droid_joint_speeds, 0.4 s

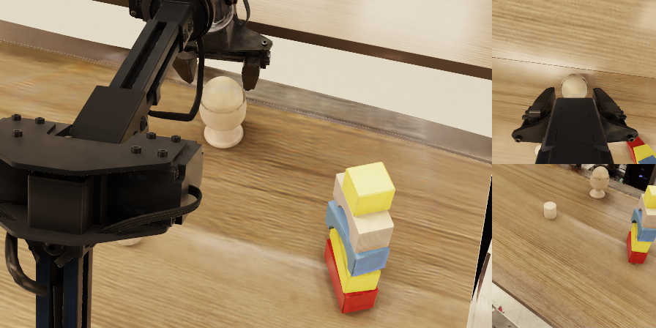R joints 8 32 -21 2 62 -3, 465 69 100, 27 3 -96, 16 -99 1, 49. Camera -3 -113 589, 59 19 -79, 31 -95 0

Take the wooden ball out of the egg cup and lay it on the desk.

[0.01, 0.06, 0.07, 0.00, -0.13, 0.01, 0.00]
